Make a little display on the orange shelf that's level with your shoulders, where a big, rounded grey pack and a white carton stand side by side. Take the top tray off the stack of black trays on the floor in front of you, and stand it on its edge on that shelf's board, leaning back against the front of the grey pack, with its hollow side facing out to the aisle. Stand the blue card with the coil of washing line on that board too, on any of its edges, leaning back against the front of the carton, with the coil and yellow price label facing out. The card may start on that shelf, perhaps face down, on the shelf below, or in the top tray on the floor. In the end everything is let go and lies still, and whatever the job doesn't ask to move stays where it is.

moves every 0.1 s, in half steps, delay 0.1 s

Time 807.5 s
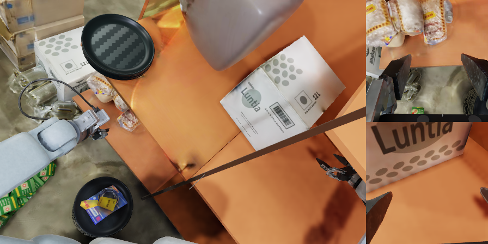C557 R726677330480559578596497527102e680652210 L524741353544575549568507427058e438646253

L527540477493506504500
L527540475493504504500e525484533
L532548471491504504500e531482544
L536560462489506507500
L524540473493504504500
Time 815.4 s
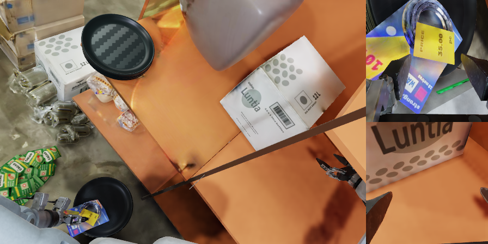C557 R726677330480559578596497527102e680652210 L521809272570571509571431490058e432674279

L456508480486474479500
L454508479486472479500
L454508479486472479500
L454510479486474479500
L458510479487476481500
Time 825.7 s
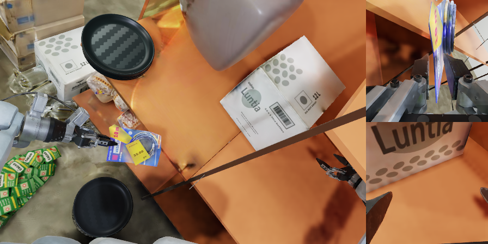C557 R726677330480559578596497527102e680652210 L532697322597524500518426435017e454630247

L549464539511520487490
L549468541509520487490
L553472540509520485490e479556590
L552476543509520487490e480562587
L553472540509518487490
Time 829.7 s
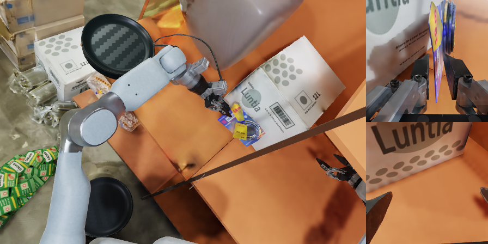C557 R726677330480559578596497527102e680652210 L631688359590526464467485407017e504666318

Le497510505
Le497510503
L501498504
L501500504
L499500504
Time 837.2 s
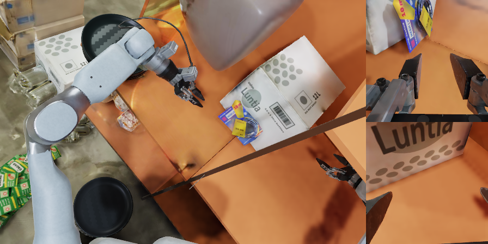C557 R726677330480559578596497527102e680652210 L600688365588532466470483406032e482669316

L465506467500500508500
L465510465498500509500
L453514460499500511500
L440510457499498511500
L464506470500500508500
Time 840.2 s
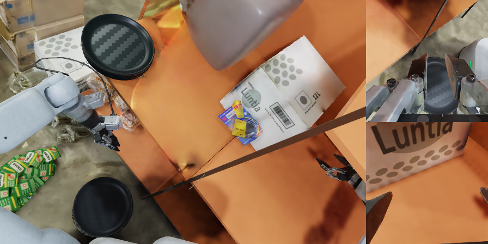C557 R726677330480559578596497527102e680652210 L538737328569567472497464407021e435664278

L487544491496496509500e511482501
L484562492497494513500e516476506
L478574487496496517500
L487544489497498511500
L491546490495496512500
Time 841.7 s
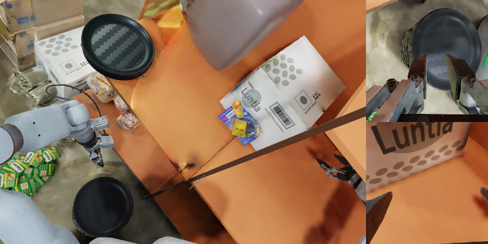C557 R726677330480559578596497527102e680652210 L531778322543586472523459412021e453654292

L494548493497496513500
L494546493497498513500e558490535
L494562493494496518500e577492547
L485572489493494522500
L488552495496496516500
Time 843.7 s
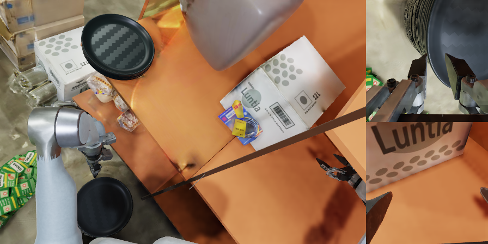C557 R726677330480559578596497527102e680652210 L527809317517593466544462418021e489658313

L499500504
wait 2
L502522500
L505542495
L505546488
L504526493
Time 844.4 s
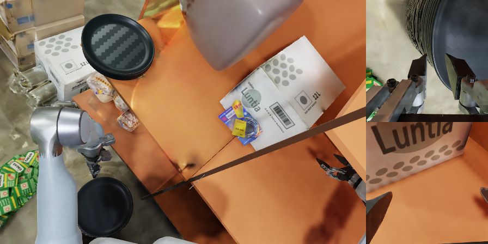C557 R726677330480559578596497527102e680652210 L527814317517593467544463418021e490661315

L505520495
L505522497
L504522493
L505516495
L505512495
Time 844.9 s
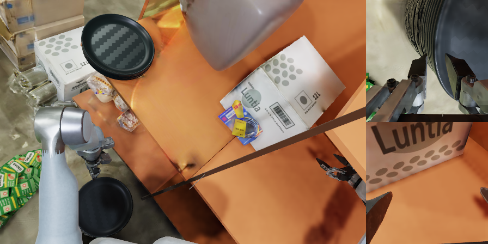C557 R726677330480559578596497527102e680652210 L528820315517593467544463418021e491666317

L505514495
L505514495
L505514495
L503512497
L503508497500500500479
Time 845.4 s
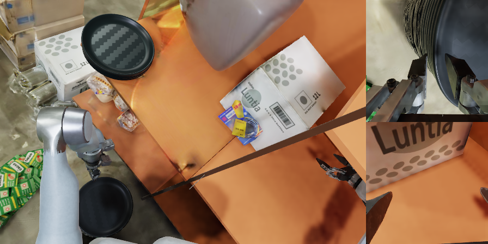C557 R726677330480559578596497527102e680652210 L528823314517593467544463418021e491668318

L502502500500500500479
L502500501500500500489
L501500504500500500491
L501502504500500500491
L501502504502500500491
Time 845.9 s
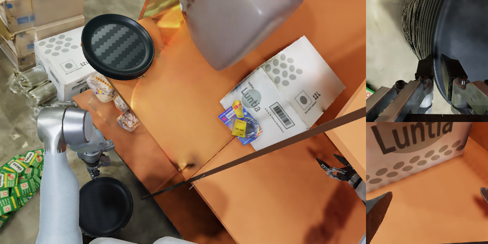C557 R726677330480559578596497527102e680652210 L529823314518592466544462419010e491668318

hold
hold
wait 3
L501468498505500503491
L504434493507500504491
L508412484507502504491
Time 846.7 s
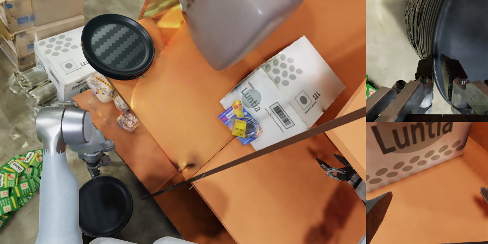C557 R726677330480559578596497527102e680652210 L529820314517594469545465418010e491664316

L507412478508502506491
L509408471512500507492
L513406468515500509492
L520400454519502512492
L522398449524504515493
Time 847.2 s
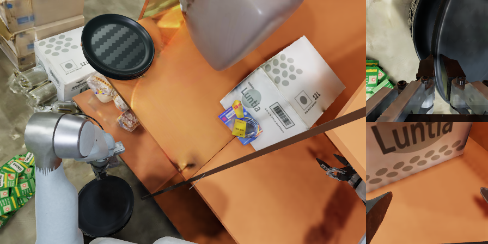C557 R726677330480559578596497527102e680652210 L531797311510598482548480415008e490642301

L514394447523504509493
L504394458521504503494
L483394480516502490494
L468396496511504479494e384466356
L463394509508504475494
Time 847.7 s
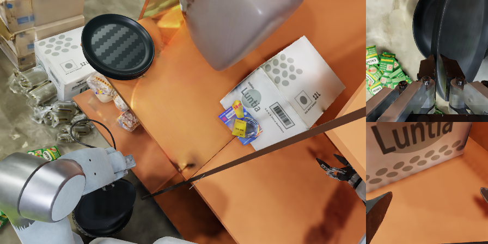C557 R726677330480559578596497527102e680652210 L532771304510600500545496411007e485622271

L465392515508506475494
L476386520514512480494e448500354
L487382524519518485494e491492362
L488382528522520490494
L492380527522520488494
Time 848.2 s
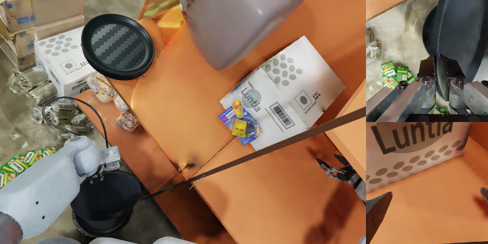C557 R726677330480559578596497527102e680652210 L526743307527596508532499405007e466622237

L496378526522522488494e480522412
L496378526522522488494e484522426
L492380527522522490494
L494378526522522490494
L494376526522522488494
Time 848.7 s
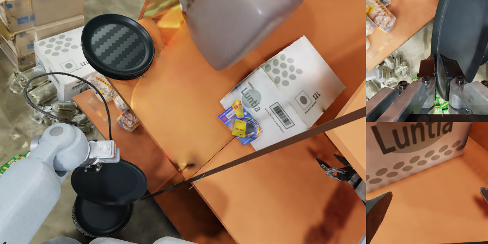C557 R726677330480559578596497527102e680652210 L524714313538591519512516402007e459628218

L494376524522524488494
L496378526522524490494
L498380527522522490494
L502384533522520488494
L505386536520520489494e477510532
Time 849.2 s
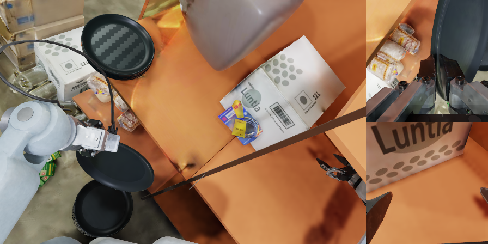C557 R726677330480559578596497527102e680652210 L523685319551582526493534406007e453633217

L511394543518518489494
L518398549518516487494
L526402553516516488494
L528406557516514488494
L535412566514512488494
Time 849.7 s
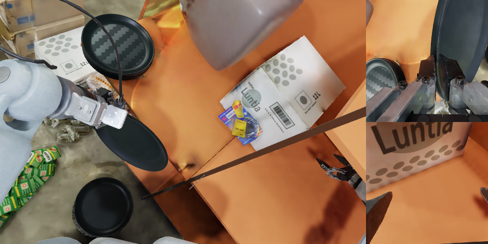C557 R726677330480559578596497527102e680652210 L528659331563572529482550415007e451632229

L538416571513512486494
L543424576512510489494
L546428579512508489494
L546444571511506493494
L540460562510506498494
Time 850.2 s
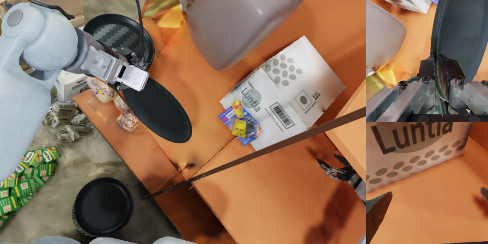C557 R726677330480559578596497527102e680652210 L538640349572562531480561423007e457627246

L540468552508506498494
L540474552508504500494
L542480555511504503494
L543484551510504506494
L543492551510502508494
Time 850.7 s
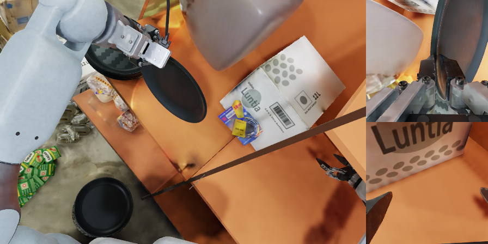C557 R726677330480559578596497527102e680652210 L549634363573560533476567430007e468624259

L546496553511502510494
L548500552511504510494
L548506552511502512494
L550512552510500514494
L553516549510502516494
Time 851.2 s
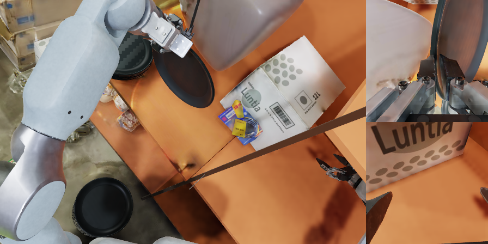C557 R726677330480559578596497527102e680652210 L560634377568563538468571438007e482622270

L532510531507502511494
L530510532507500511494
L539512542512500514494
L550520545512500516494e551514541
L531516534507500511494e531516536
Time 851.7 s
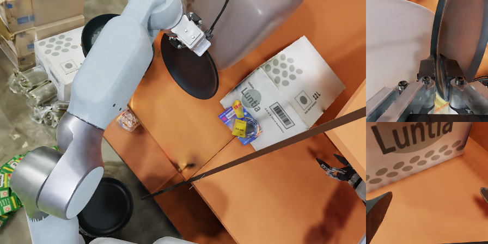C557 R726677330480559578596497527102e680652210 L571638387560568543459572444007e495623278

L531506525504502507494
L529506524506500509494
L526508522506500509494
L519508518504500507494
L513506518503500505494
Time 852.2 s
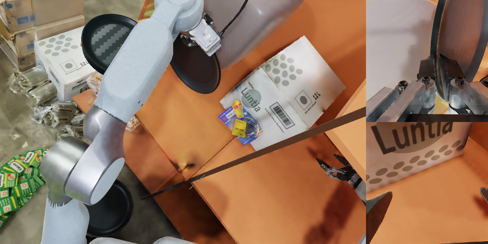C557 R726677330480559578596497527102e680652210 L578641394555570546453571449007e503626284

L512504514503500505494e507512519
L509504510e502512518
L516500504500500500494
L510502508500500502494
L510502508503500503494
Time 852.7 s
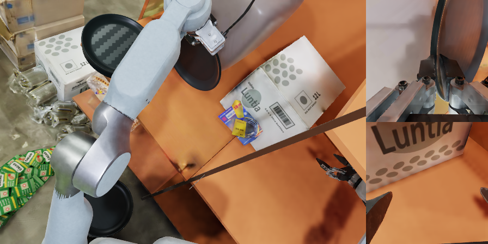C557 R726677330480559578596497527102e680652210 L581643397552571548450571450007e506629288

L506502507
hold
hold
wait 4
L505524503497500503508
L512546505494500508500
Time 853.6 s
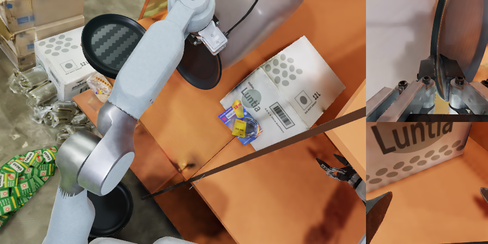C557 R726677330480559578596497527102e680652210 L582643398551571549449571451007e508629289

L509552504495500505500
L505540503
L501518506
L511506510501500498500e493510514
L526506522505500495500e497516521
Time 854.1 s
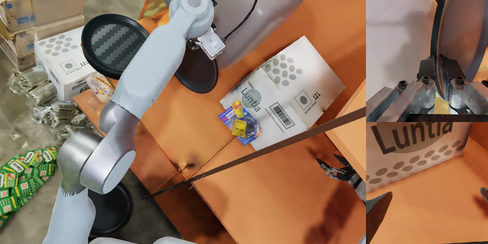C557 R726677330480559578596497527102e680652210 L584651401549572549447569450007e509630290

L538506530506500490500
L541510533506500490500
L537512532506500492500
L523510519
L518512514501502498500
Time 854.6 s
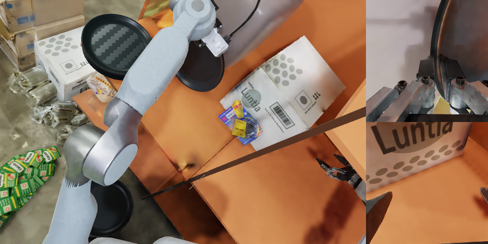C557 R726677330480559578596497527102e680652210 L592651408554565553453576455007e510634294

L521512518503502495500e498518519
L521514519e497518519
L516512506
L512512507500500498500
L512512507501500498500
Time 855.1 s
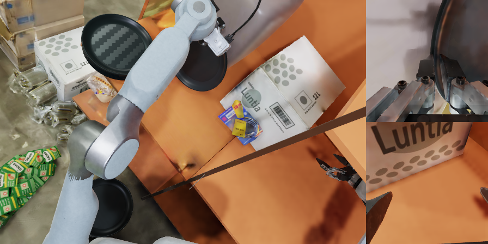C557 R726677330480559578596497527102e680652210 L596651411556562554455578457008e512637298

L513512509
L510512508502500500500
L513512509e493512514
L512512507500500498500e492514516
L511510501
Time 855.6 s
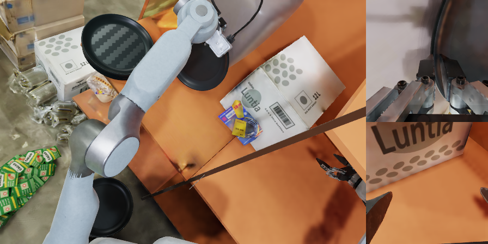C557 R726677330480559578596497527102e680652210 L599652414557560556456580459008e512638299

L502510500
L500508498
L500508498
L501508498
L501508498
L500508498
L500508498
L501508498
L501508498
L500508498
L500508498
L501508498
L501508498500500500515
L500508498500500500515
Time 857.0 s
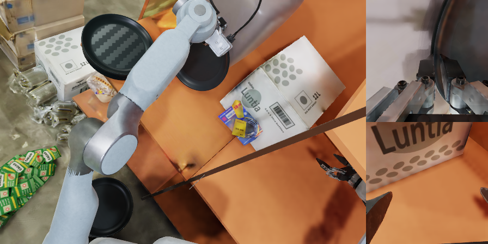C557 R726677330480559578596497527102e680652210 L599652414558559556458581459009e511639300

L500508498499500502511
L498506500
L500504500
L500506500
L500506500
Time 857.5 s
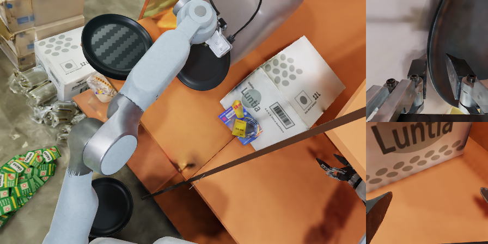C557 R726677330480559578596497527102e680652210 L599653414558559556457580459021e510638299

L484492485
L468478471
L455468458
L451476450
L455486449
L473494467
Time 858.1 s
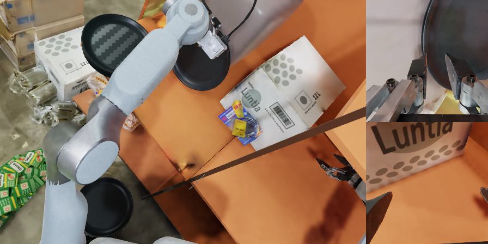C557 R726677330480559578596497527102e680652210 L590648406558559556457580458021e500633293

L481496474e460496489
L477498473e458498490
L478490470
L486492475
L487496481
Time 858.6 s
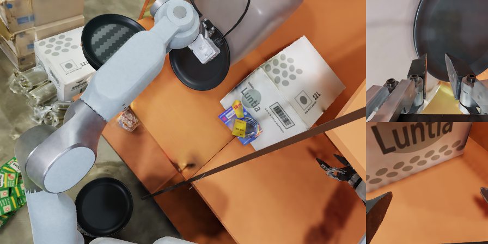C557 R726677330480559578596497527102e680652210 L583646400557560556457580458021e490631289

L488498484
L488496486
L489498488
L489498488
L489498488
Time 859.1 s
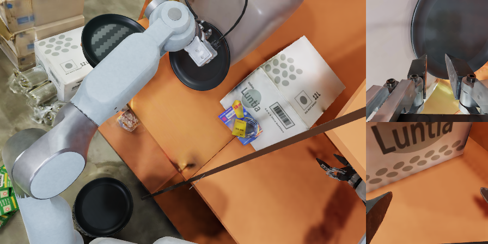C557 R726677330480559578596497527102e680652210 L581645396558560556457580459021e486630286

L494498491
L497500497
hold
hold
hold
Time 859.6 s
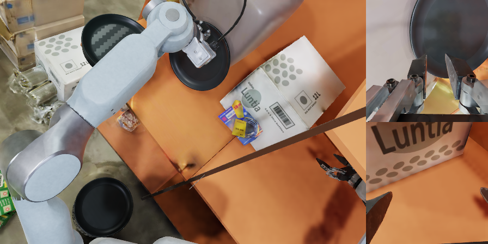C557 R726677330480559578596497527102e680652210 L580645395558560556457580459021e485629285

hold
hold
hold
hold
hold
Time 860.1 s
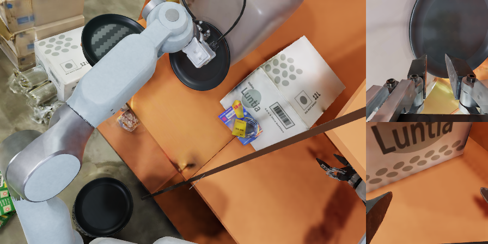C557 R726677330480559578596497527102e680652210 L579645395558560556457580458021e485629285

hold
hold
hold
hold
hold
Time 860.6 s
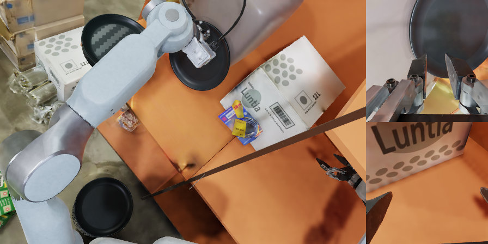C557 R726677330480559578596497527102e680652210 L579645395558560556457580458021e485629285

done
